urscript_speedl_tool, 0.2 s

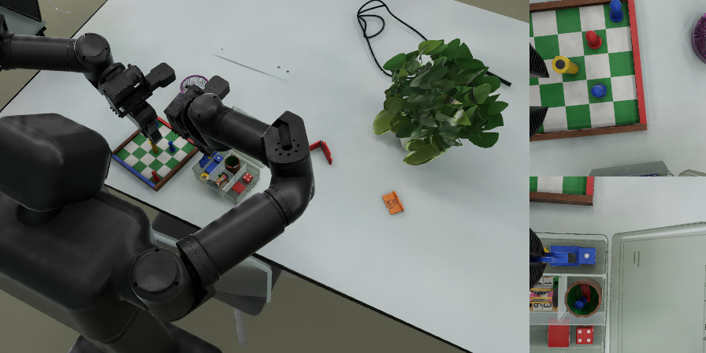R -149 1114 747, 11 99 14, 81 -1 -59, 4. L -304 1111 789, 8 99 6, 70 -2 -71, 25. Camera 1236, 0 86 51, 100 0 0

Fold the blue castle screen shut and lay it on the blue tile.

speedl(in_tool([-0.008, -0.007, 0.019, 0.03, -0.05, 0.05]), a=5) # right
rq_move(255) # right
speedl(in_tool([0.000, 0.000, 0.000, 0.00, 0.00, 0.00]), a=5) # left
rq_move(188) # left
